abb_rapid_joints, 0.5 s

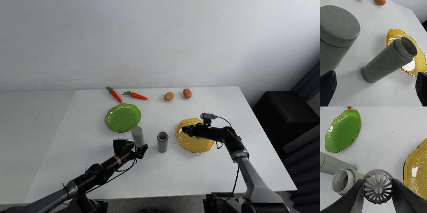R joints -2 69 -48 54 46 -37, 305 -176 213, 54 56 -62, 27 -82 -50, 32. L joints -43 61 -26 -17 -7 -22, 239 72 177, 67 -60 -44, -35 -77 53, 90. Camera -69 -17 854, 64 -3 -77, -5 -100 0
T_ROB_R: MoveAbsJ [-2.2,69.3,-47.7,53.7,46.3,-37.3], vmax, fine, tool0;
T_ROB_R: g_MoveTo 32.0;
T_ROB_L: MoveAbsJ [-43.5,61.3,-25.7,-16.8,-6.6,-22.1], vmax, fine, tool0;
T_ROB_L: g_MoveTo 90.5;

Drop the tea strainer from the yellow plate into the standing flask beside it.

T_ROB_R: MoveAbsJ [-7.5,60.8,-45.1,71.8,53.7,-43.8], vmax, fine, tool0;
T_ROB_R: g_MoveTo 27.8;
T_ROB_L: MoveAbsJ [-42.9,62.7,-37.6,-30.3,6.2,-24.1], vmax, fine, tool0;
T_ROB_L: g_MoveTo 92.0;
